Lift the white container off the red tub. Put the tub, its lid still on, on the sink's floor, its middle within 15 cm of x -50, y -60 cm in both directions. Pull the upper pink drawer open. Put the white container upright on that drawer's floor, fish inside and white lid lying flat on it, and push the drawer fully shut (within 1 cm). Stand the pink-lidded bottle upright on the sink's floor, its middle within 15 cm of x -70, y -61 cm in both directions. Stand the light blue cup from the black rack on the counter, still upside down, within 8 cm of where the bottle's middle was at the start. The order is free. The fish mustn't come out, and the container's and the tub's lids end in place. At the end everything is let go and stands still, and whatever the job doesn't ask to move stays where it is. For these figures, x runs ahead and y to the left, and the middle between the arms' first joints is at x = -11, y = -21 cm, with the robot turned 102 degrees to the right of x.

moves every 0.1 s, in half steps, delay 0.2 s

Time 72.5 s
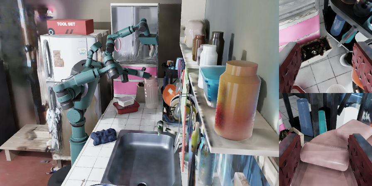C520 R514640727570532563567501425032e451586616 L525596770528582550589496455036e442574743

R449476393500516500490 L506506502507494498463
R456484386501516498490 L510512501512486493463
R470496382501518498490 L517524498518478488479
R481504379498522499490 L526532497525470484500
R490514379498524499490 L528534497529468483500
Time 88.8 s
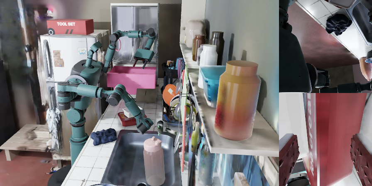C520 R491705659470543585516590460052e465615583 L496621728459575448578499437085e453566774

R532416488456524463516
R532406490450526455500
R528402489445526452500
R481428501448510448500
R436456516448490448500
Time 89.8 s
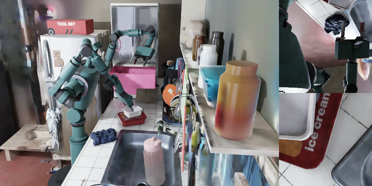C520 R474682660531588535562509422086e424561601 L496620730460575448579500438085e453565776

R454514516493488494500
R479506509497494497500
R495502505
hold
hold
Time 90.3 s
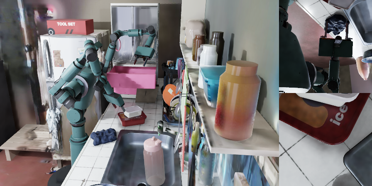C520 R463685663533589532571499429086e428562598 L496620730460575448579500438085e453565776

hold
R505498512502508501500
R509500521502516499500
R512500532503524497500
R514500541503530497500
R511502534501524496500
R508500525501516496500
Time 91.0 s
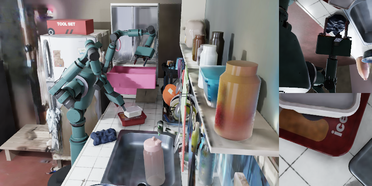C520 R466685669540587528557500418086e428563604 L496620730460575448579500438085e453565776

R503500513502508499500e502504515
R501500504
hold
hold
hold
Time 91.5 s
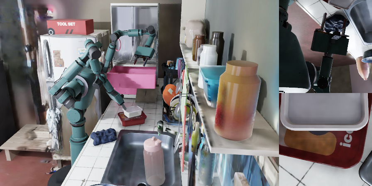C520 R467685673544586526551500414086e430565612 L496620730460575448579500438085e453565776

R501518502
R501536502
R503552503501500498500
R505560504501500496500
R503558503
R501554502502498499500
R507536506504498495500e548552501
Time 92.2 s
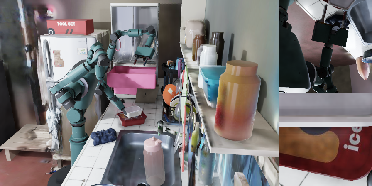C520 R468698673545585526550500413086e442575613 L496620730460575448579500438085e453565776

R512520509505500491500
R516510511507500489500
R518504511508500488500
R520502512508500488500
R518502511508500488500
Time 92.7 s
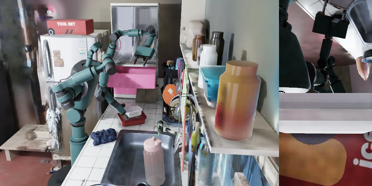C520 R472703675553579530550500413086e452586614 L496620730460575448579500438085e453565776

R509502507504500493460
R501502502500500500460
R500500500500500500460
R500500500500500500460
R500500500500500500460
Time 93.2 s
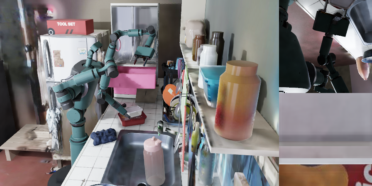C520 R474704677557575533550500414082e454590615 L496620730460575448579500438085e453565776

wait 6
R509488505
R518474509
R524450517500496500490
R530434525500492500490
R515414529502474501490
